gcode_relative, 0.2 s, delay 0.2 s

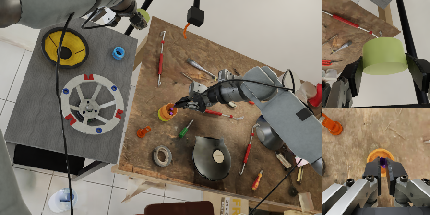R 503 -188 105, 1 35 -94, 100 -5 -1, 10. L 699 27 217, 45 -54 -71, 77 64 0, 55. Camera 82 235 926, 40 -37 -84, 11 -89 44

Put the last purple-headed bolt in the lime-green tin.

T1 G91 G1 X-0.6 Y0.8 Z-1.1 A-0.1 B0.1 C0.0 S0.0
T2 G91 G1 X0.0 Y0.0 Z0.0 A0.0 B0.0 C0.0 S14.0
